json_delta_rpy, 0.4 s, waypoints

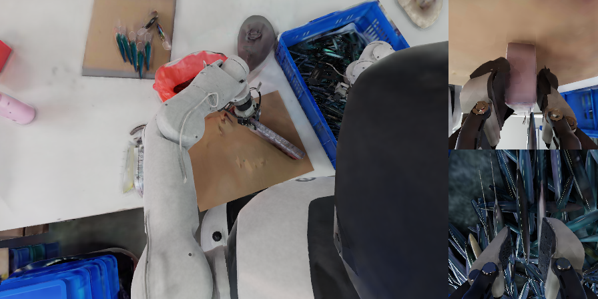R 446 -317 58, 6 7 -100, 78 -62 0, 25. L 391 -6 45, -36 -31 -88, 69 -72 -3, 22. Camera 107 151 950, 22 -4 -98, -16 -99 0

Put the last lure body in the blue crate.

{"right": {"position": {"x": -17.4, "y": 43.3, "z": 73.1}, "rotation": {"roll": 11.2, "pitch": -9.5, "yaw": -2.3}, "grip": 0.23}, "left": {"position": {"x": 0.0, "y": -0.1, "z": 0.0}, "grip": 0.10}}
